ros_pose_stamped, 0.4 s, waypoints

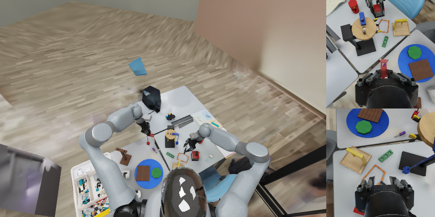R 486 -111 112, -9 40 -91, 94 33 5, 45. L 531 184 249, -5 -29 -96, -98 21 -1, 18. Camera -56 63 1292, 64 2 -77, 5 -100 1
right_pose: {position: {x: 0.4862, y: -0.1107, z: 0.1116}, orientation: {x: -0.561, y: -0.801, z: -0.139, w: 0.154}}
right_gripper: {position: 0.0448}
left_pose: {position: {x: 0.5305, y: 0.1843, z: 0.2492}, orientation: {x: 0.621, y: -0.770, z: 0.096, w: 0.111}}
left_gripper: {position: 0.0176}

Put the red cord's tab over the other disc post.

right_pose: {position: {x: 0.4770, y: -0.0902, z: 0.1036}, orientation: {x: -0.637, y: -0.737, z: -0.164, w: 0.156}}
right_gripper: {position: 0.0462}
left_pose: {position: {x: 0.5546, y: 0.1045, z: 0.2537}, orientation: {x: 0.660, y: -0.739, z: 0.094, w: 0.100}}
left_gripper: {position: 0.0000}
